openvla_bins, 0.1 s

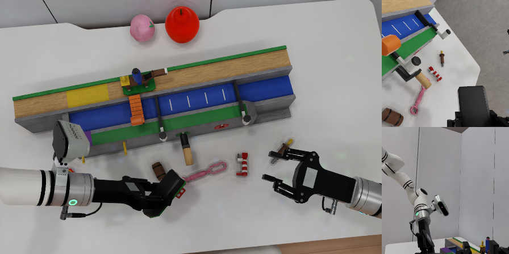R 141 68 676, -95 -30 2, 30 -94 17, 35. L -60 128 758, 84 13 53, 46 35 -82, 44. Camera 932, 0 -25 -97

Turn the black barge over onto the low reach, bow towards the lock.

125 130 129 122 119 138 141 135 122 121 115 133 123 0
